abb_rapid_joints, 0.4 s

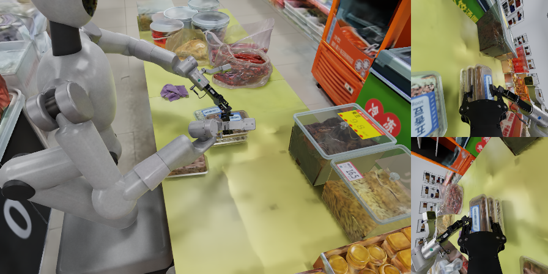R joints 19 24 -23 -98 104 36 -37, 530 -36 142, 60 61 -52, -2 -64 -77, 50. L joints -46 44 64 -92 -124 19 19, 540 62 136, 57 -64 -52, -2 -64 77, 48. Camera 242 -848 887, 16 70 -70, 98 -22 0
T_ROB_R: MoveAbsJ [19.2,23.5,-23.2,-97.6,104.3,35.8,-37.5], vmax, fine, tool0;
T_ROB_R: g_MoveTo 50.3;
T_ROB_L: MoveAbsJ [-46.2,44.3,63.6,-91.9,-124.4,18.5,19.4], vmax, fine, tool0;
T_ROB_L: g_MoveTo 48.5;

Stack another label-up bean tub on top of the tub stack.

T_ROB_R: MoveAbsJ [18.5,24.8,-21.0,-109.9,119.7,40.9,-54.0], vmax, fine, tool0;
T_ROB_R: g_MoveTo 49.7;
T_ROB_L: MoveAbsJ [-51.1,44.7,64.7,-88.8,-120.2,22.1,25.4], vmax, fine, tool0;
T_ROB_L: g_MoveTo 43.7;
